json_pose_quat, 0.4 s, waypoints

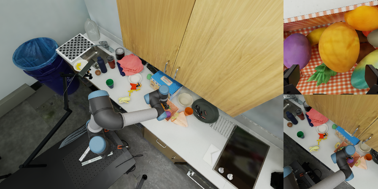R 611 -176 145, 6 -8 -99, 30 95 -6, 84. Camera 123 -327 1272, 35 29 -89, 64 -77 0
{"arm": {"position": [0.611, -0.176, 0.145], "rotation": [0.038, 0.151, 0.987, -0.037], "gripper": 0.084}}

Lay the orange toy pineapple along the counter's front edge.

{"arm": {"position": [0.605, -0.172, 0.137], "rotation": [0.040, 0.163, 0.985, 0.039], "gripper": 0.085}}
